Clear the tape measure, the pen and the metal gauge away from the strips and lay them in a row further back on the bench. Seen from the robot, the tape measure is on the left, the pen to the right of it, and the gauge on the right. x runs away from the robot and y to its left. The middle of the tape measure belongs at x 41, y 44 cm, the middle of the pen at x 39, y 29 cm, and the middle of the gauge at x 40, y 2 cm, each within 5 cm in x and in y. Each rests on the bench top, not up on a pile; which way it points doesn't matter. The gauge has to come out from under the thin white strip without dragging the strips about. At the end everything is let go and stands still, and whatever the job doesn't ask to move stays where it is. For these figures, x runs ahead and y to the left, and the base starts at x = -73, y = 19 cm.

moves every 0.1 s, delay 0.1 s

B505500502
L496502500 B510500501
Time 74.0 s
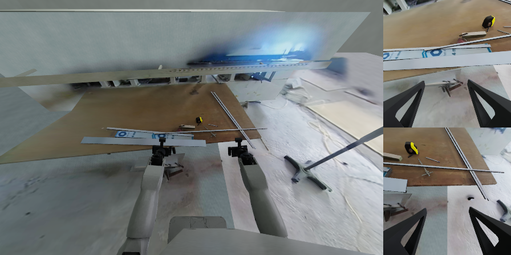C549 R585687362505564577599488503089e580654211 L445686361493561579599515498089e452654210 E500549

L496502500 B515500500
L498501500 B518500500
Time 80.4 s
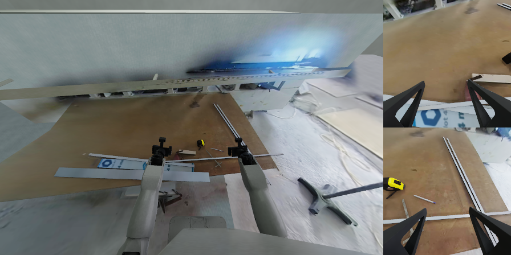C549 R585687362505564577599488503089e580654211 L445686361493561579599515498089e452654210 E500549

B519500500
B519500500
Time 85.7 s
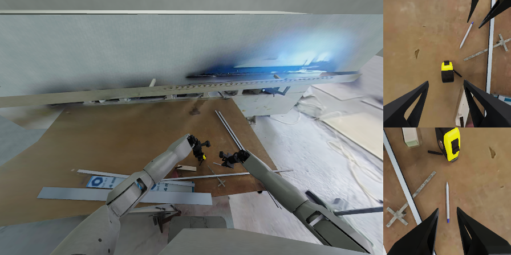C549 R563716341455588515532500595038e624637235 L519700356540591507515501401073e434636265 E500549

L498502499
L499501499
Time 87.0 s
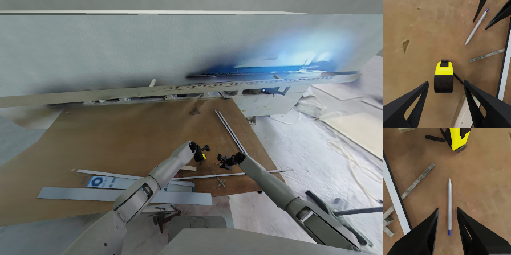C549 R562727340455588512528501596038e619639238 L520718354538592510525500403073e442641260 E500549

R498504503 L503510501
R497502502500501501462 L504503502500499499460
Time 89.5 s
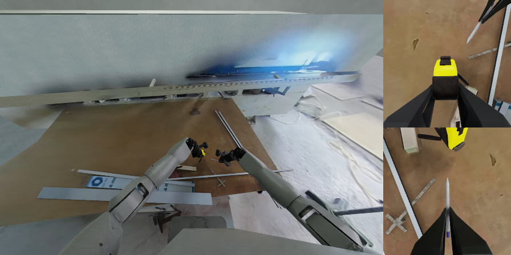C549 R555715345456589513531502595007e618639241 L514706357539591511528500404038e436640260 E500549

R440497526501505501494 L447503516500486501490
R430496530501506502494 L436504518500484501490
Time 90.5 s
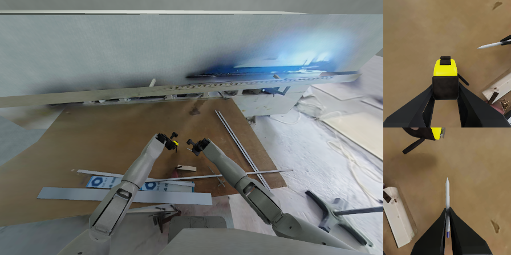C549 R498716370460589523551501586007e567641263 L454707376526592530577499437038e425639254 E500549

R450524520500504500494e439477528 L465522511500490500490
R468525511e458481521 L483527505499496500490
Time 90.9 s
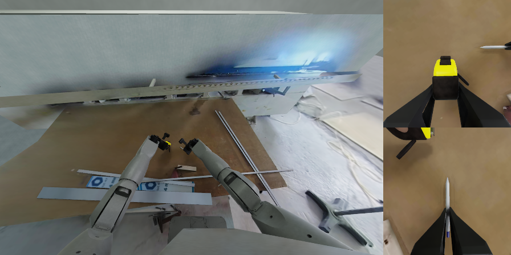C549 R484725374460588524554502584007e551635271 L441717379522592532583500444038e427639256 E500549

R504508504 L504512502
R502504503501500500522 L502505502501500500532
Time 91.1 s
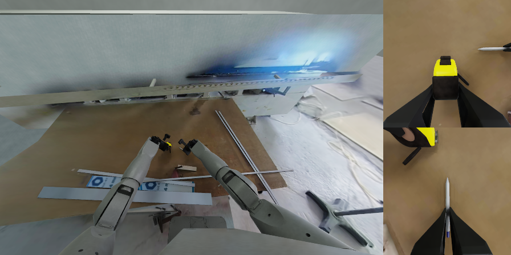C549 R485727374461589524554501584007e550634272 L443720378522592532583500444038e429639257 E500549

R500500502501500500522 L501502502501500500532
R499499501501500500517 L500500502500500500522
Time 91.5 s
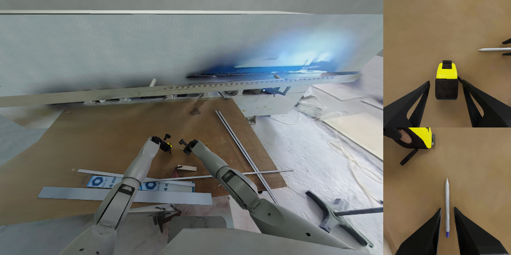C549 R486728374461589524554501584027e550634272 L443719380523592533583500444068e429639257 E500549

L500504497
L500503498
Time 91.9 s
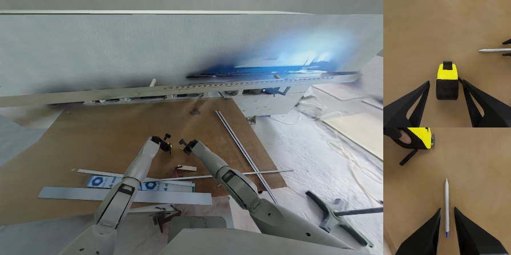C549 R485726375461589525554500584027e550635271 L444718380522592534583500444069e429639257 E500549

R503467498 L498461499
R512468493 L491455496
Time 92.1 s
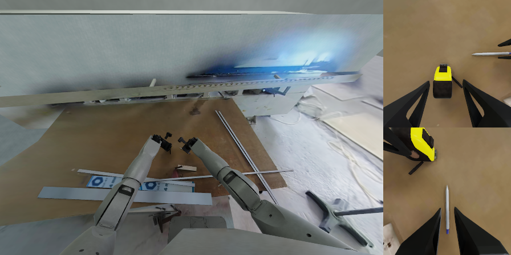C549 R483717376460588526554500584027e554636270 L447710380523591534582500443069e427639256 E500549

R527481477499503499500 L476462484
R538491466499506499500 L468474472
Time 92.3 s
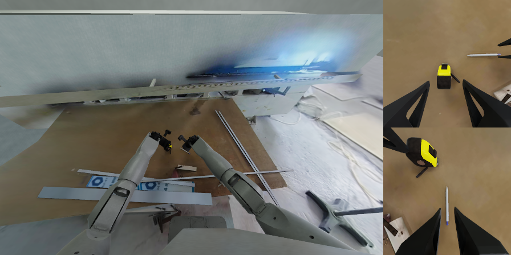C549 R486710374460588527555499583027e560640265 L444700379523591535582501443069e422638252 E500549

R550502451498507499500e551528448 L463487461e470501461
R556504444498507498500e553525442 L462493457e472501460
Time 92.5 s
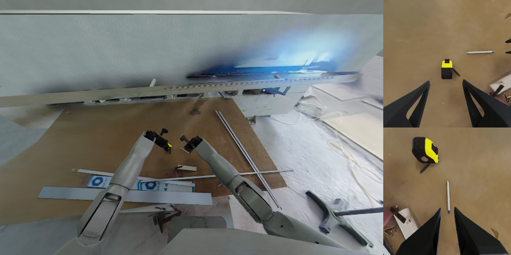C549 R494708366461588528559500581027e569645257 L438695373524590536582501443069e416638246 E500549

R560501443498508498500 L473497467
R558496443498508499500e536518430 L481497477
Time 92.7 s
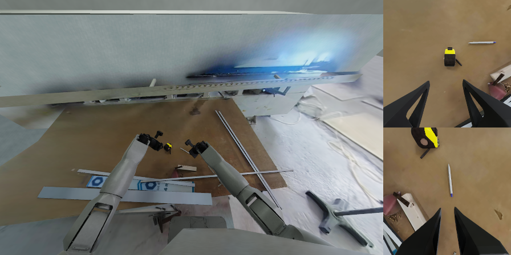C549 R505708356464589529563500578027e577649247 L430695365522591535583501444069e412638239 E500549

R558496440498508499500e505519414 L492498489
R559497433498509499500e493517404 L499498496
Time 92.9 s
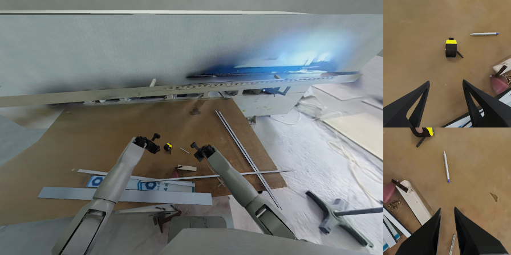C549 R515707351466589531566499575027e580651237 L428695362521592534583502444069e409638236 E500549

R562500423498510500505e493512396
R571502415497512500505e501506390
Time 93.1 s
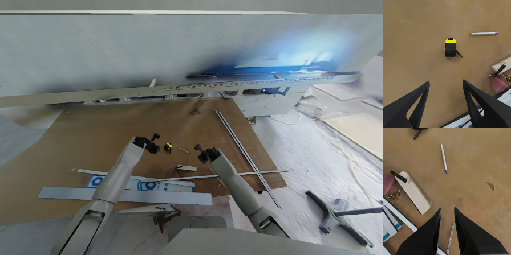C549 R520706345467589532568499573029e580653227 L428695362522592534583501444069e409638236 E500549

R581506408497513499500e507500385
R591509404497514498500e510493382
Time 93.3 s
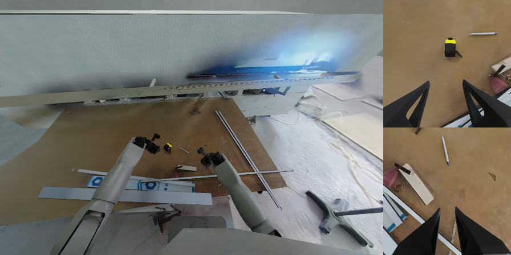C549 R526706337467589533571500570031e580654217 L428695362522592534583501444069e409638236 E500549

R594512400497514498500e510487380
R597515396497514498500e508481380 Le506503500
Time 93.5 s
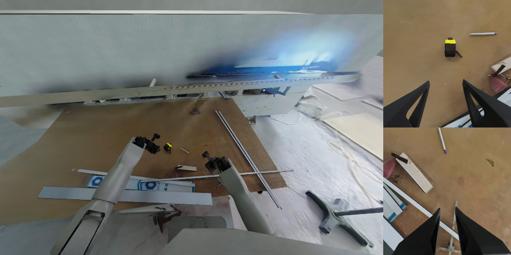C549 R534707329469589533575501566031e581654206 L428695362522592534583501444069e409638236 E500549

R593516400497513497500e504477387 Le507504500
R589517404498513497500e500475394
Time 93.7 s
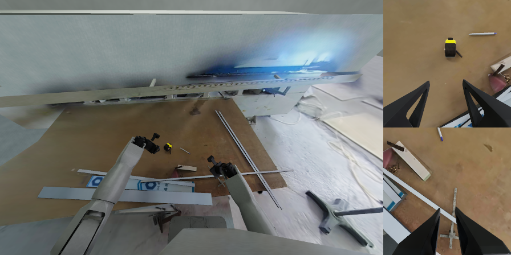C549 R543709321471589534578501563031e581653196 L426694363521591535583502444069e410638236 E500549

R576515415498511497500e496476410 L502501499
R562513427498509498500e491478425 L502501499
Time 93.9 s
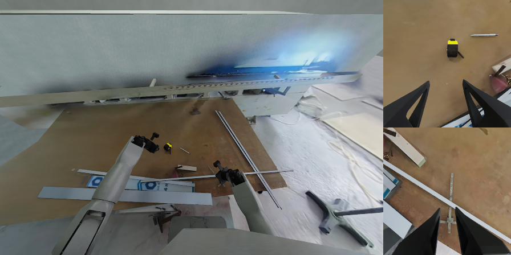C549 R553710312474590536581500559031e582651186 L427694363522591534583501444069e410638236 E500549

R542510445498506499500e492483446
R524507463498503499500e494488466
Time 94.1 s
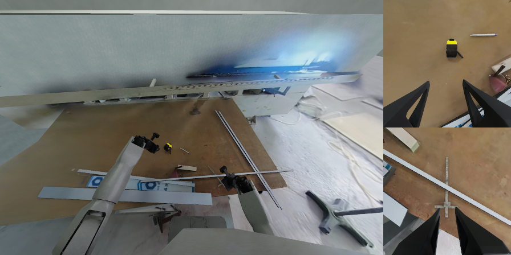C549 R563712303476590537583500555031e581648176 L427694363522591534583501444069e410638236 E500549

R505504482
R494499499
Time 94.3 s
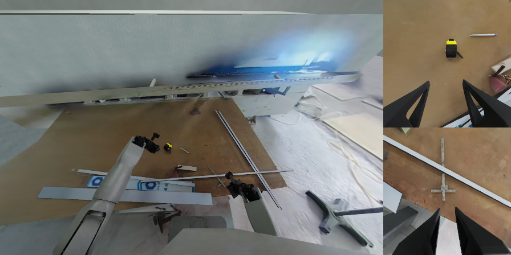C549 R566714297478591535584499554031e580646172 L428694363522591534583501444069e410638236 E500549

R496497503
R498499502
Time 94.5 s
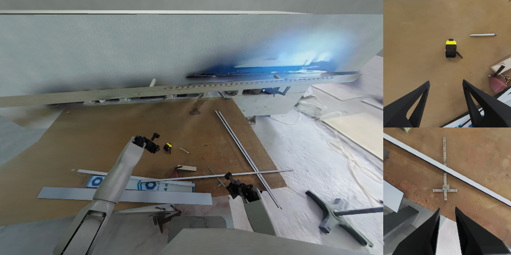C549 R565714297478591535584499554031e580646172 L428694363522591534583501444069e410638236 E500549

R498499501
R498499501
R498499501
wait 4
R493509506
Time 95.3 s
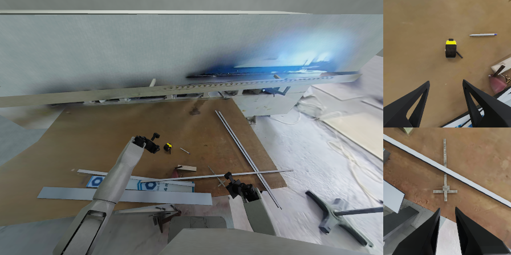C549 R565713298477591535584500555031e580646172 L428694363522591534583501444069e410638236 E500549

R487518512
R487525513500499501500
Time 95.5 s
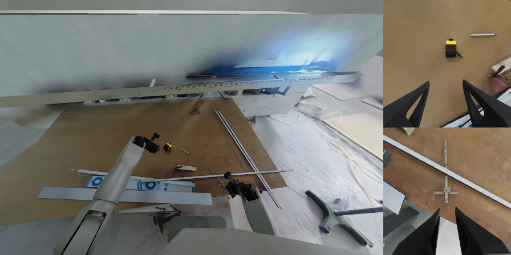C549 R562716300476591535583501555031e578647174 L428694363522591534583501444069e410638236 E500549

R491527510
R498523505e480504508
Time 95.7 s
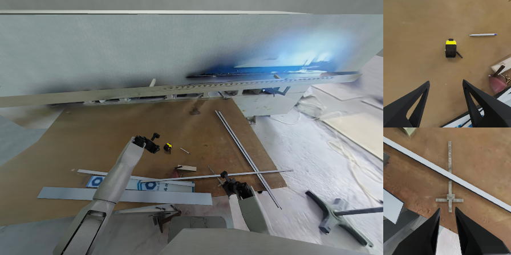C549 R559721302475590535583501556031e575649177 L428694363522591534583501444069e410638236 E500549

R501517501e481502504
R499508499500501500469
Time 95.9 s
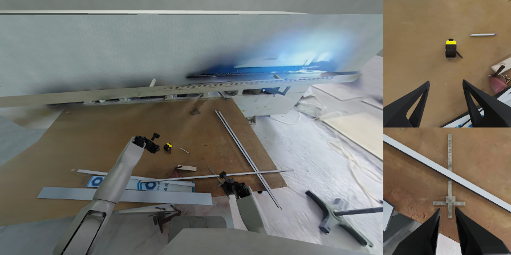C549 R560725302476591535583501556031e572649178 L428694363522591534583501444069e410638236 E500549

R499503500500500500469
R502501500500500499483
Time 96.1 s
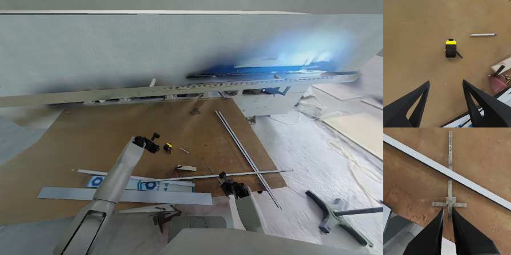C549 R559726302475590535583501556008e571649178 L428694363522591534583501444069e410638236 E500549

R503501500500500499493
R502501500500500500493
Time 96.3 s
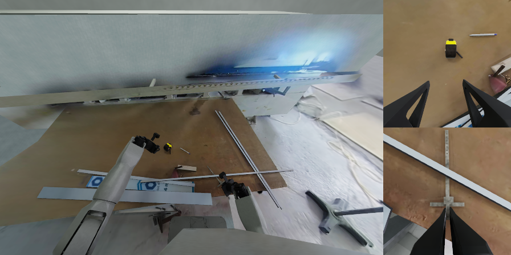C549 R559726302475590535583501556008e571649178 L428694363522591534583501444069e410638236 E500549

R502501500500500500493
R504499498
R505498495
R508500489
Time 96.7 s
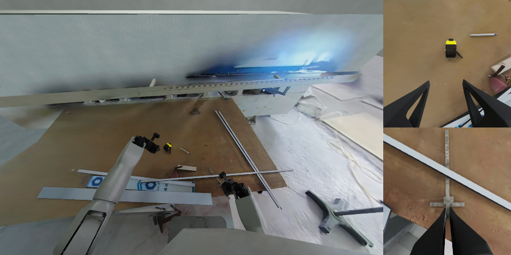C549 R559725302476590535583501556008e571649178 L428694363522591534583501444069e410638236 E500549

R510499485
R513501479
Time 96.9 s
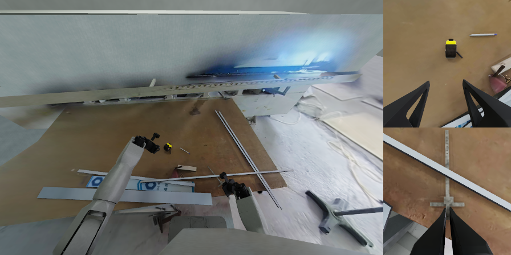C549 R561725300476590536583500556008e572648176 L428694363522591534583501444069e410638236 E500549

R513501478e499493481
R513501477e498492481
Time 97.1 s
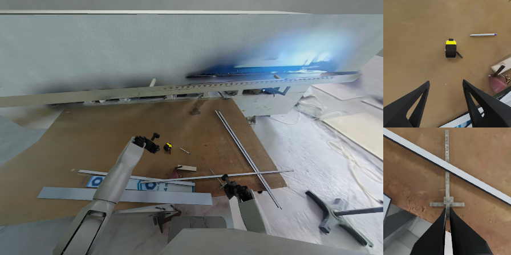C549 R563725297475590536583501556008e572647173 L428694363522591534583501444069e410638236 E500549

R513501478
R509500478
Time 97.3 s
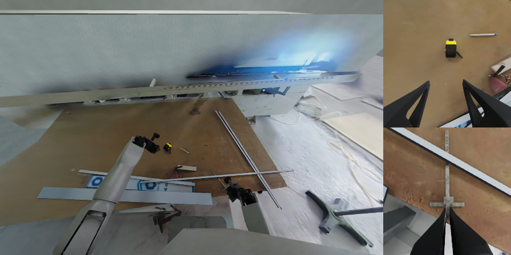C549 R567725293476590536583500556008e573646169 L428694363522591534583501444069e410638236 E500549

R510500478
R512500478
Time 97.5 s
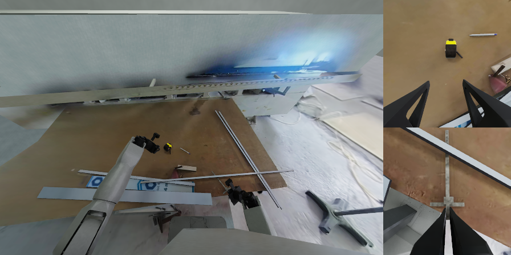C549 R568725289475590536583501556008e573644166 L428694363522591534583501444069e410638236 E500549

R514500477
R513500477
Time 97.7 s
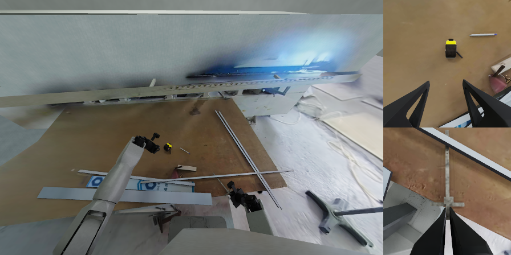C549 R571725285475590536583501556008e574643163 L428694363522591534583501444069e410638236 E500549

R513500477
R513499478
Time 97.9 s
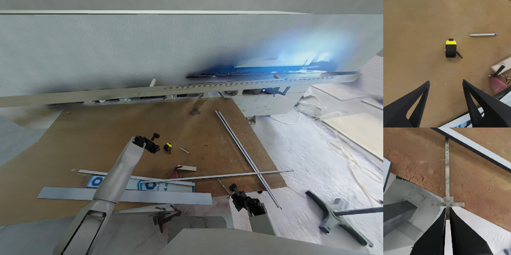C549 R573725282475590536583501556008e575641160 L428694363522591534583501444069e410638236 E500549

R513498478
R511487482
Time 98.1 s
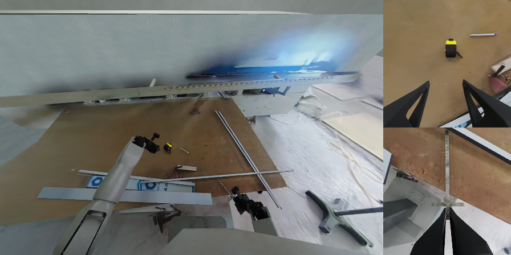C549 R576725278476590536583500556008e575639157 L428694363522591534583501444069e410638236 E500549

R508476486
R504472502
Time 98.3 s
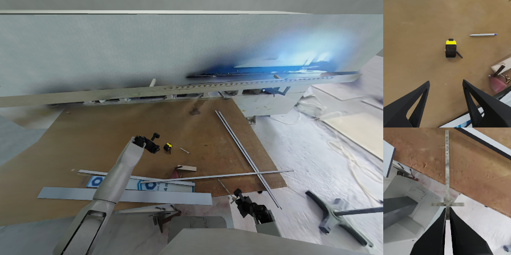C549 R577720275475590535583501556008e577637154 L428694363522591534583501444069e410638236 E500549

R501475515
R499482520
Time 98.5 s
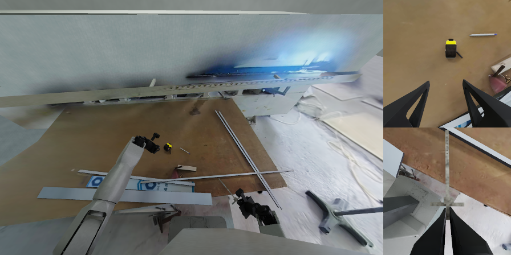C549 R578717276475591534583502555008e578637154 L428694363522591534583501444069e410638236 E500549

R499484523
R498491512
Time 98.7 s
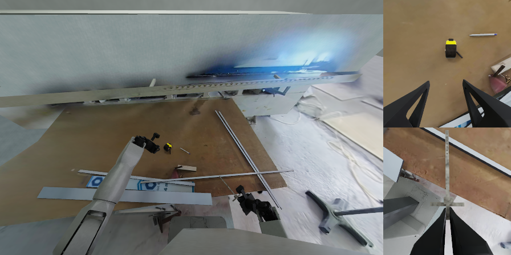C549 R578713281476590535583501555008e579638156 L428694363522591534583501444069e410638236 E500549

R500496504e496502503
Re495500500
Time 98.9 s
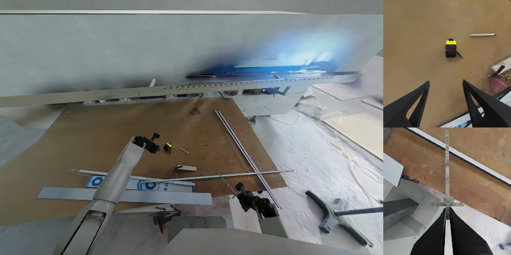C549 R577712282475590535583501556008e579639157 L428694363522591534583501444069e410638236 E500549

hold
hold
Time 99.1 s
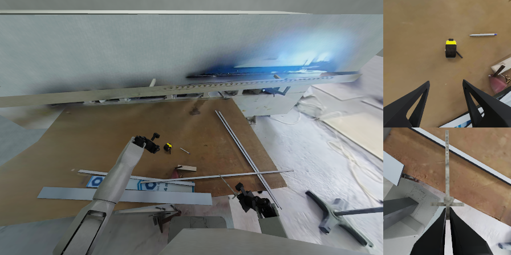C549 R578712282476591535583501556008e579639157 L428694363522591534583501444069e410638236 E500549

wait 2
R498500511
R495500522
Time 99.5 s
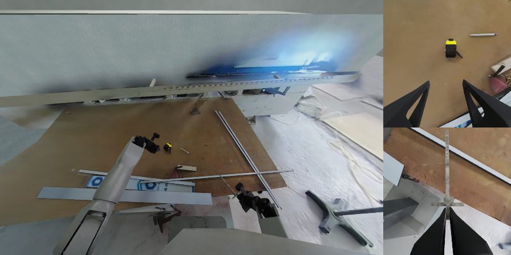C549 R578713282476591535583501556008e579640159 L428694363522591534583501444069e410638236 E500549

R493499543
R489498557
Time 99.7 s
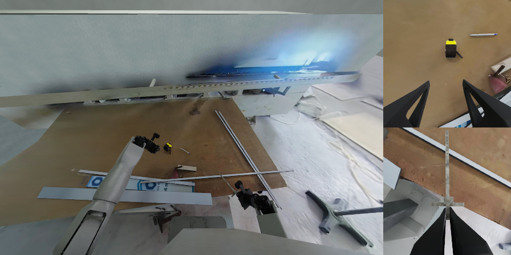C549 R576713288476591534583502555008e578643164 L428694363522591534583501444069e410638236 E500549

R489497569e492526562
R490496575e490524569
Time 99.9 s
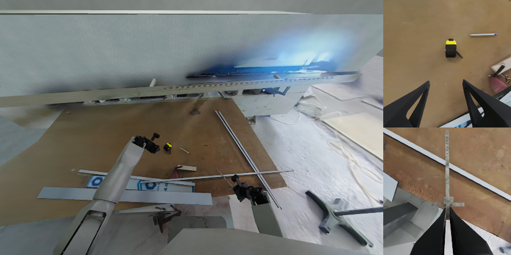C549 R573713299475590534583502556008e578647174 L428694363522591534583501444069e410638236 E500549

R488497580e488521575
R484498584500501499493e487518581
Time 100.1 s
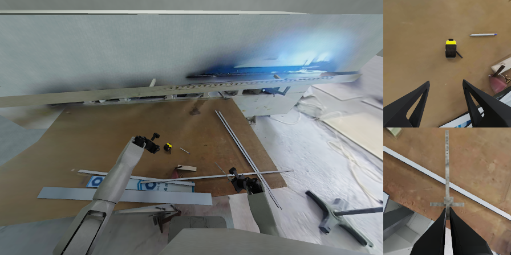C549 R573713311476591535583500556008e576651185 L428694363522591534583501444069e410638236 E500549

R481497590e485514587
R481496596e483509593
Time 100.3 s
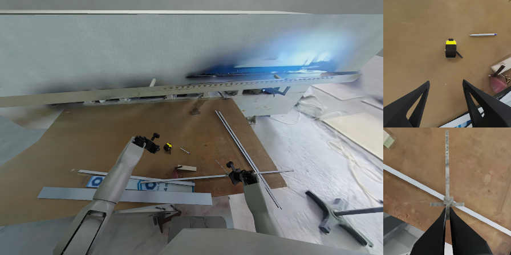C549 R570714322476591535583501556008e574653195 L428694363522591534583501444069e410638236 E500549

R481496600e482504597
R480497603e481498601
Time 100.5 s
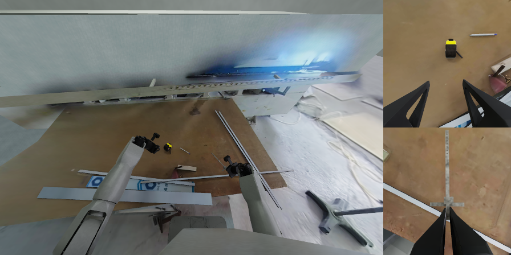C549 R568714333477591535583500555008e572654206 L428694363522591534583501444069e410638236 E500549

R480505594e480494594
R481514587e480490588
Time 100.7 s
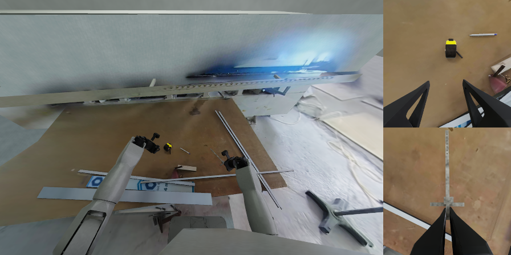C549 R566715344477591534584501555008e570654217 L428694363522591534583501444069e410638236 E500549

R485522567e482490570
R488529548e485491552
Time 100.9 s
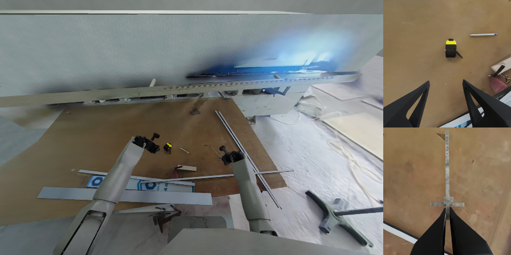C549 R564718355477591535583500555008e567653228 L428694363522591534583501444069e410638236 E500549

R491525526e490494531
R496516507
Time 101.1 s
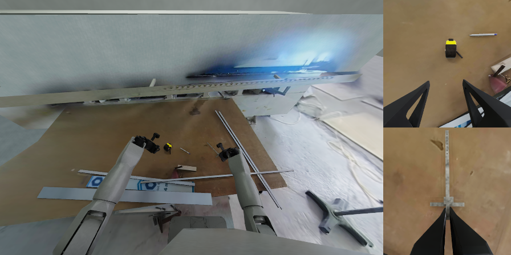C549 R562724362477591535583499556008e565652235 L428694363522591534583501444069e410638236 E500549

R500506499500500500519
R503504498500500500519
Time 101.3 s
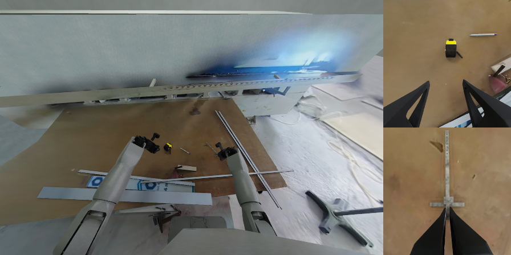C549 R562725362476591535583500556010e565652237 L428694363522591534583501444069e410638236 E500549

R501502499500500500516
R501502499
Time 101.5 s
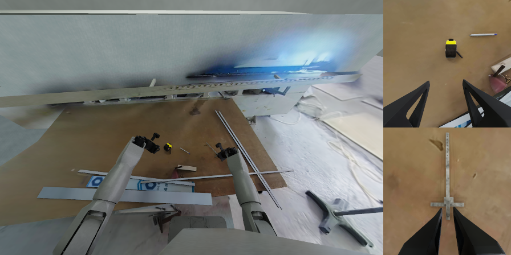C549 R561725362476590536583500556025e565652237 L428694363522591534583501444069e410638236 E500549

R502502498
R502502498
